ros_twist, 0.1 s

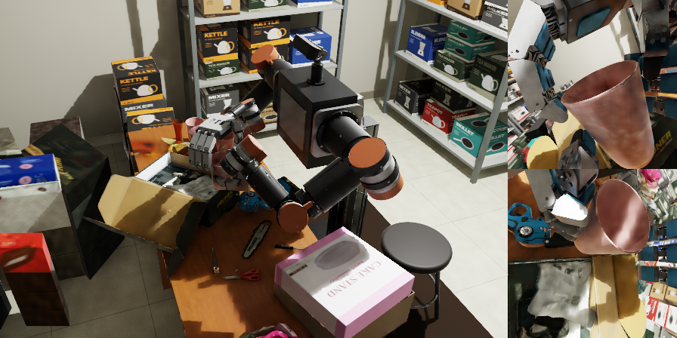R 376 10 310, -3 17 -99, -100 -10 2, 88, tips -100 -47 146, -129 -154 145, -101 -171 142, -74 -189 139. L 387 30 271, 73 -67 -10, -68 -74 -1, 68, tips -101 49 144, -119 147 144, -84 151 141, -49 152 132. Camera 786 1472 1305, -28 -78 -56, -94 34 0

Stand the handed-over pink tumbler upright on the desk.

right_twist: {linear: {x: -0.014, y: -0.020, z: -0.008}, angular: {x: 0.00, y: 0.00, z: 0.00}}
right_gripper: {position: 0.115}
right_thumb: {thumb_x: -0.009, thumb_y: 0.011, thumb_z: 0.004}
right_index: {index_x: -0.050, index_y: -0.068, index_z: -0.016}
right_middle: {middle_x: -0.047, middle_y: -0.069, middle_z: -0.015}
right_ring: {ring_x: -0.045, ring_y: -0.071, ring_z: -0.015}
left_twist: {linear: {x: 0.000, y: 0.000, z: 0.000}, angular: {x: 0.00, y: 0.00, z: 0.00}}
left_gripper: {position: 0.066}
left_thumb: {thumb_x: 0.000, thumb_y: 0.000, thumb_z: 0.000}
left_index: {index_x: 0.000, index_y: 0.000, index_z: 0.000}
left_middle: {middle_x: 0.000, middle_y: 0.000, middle_z: 0.000}
left_ring: {ring_x: -0.014, ring_y: 0.027, ring_z: 0.011}
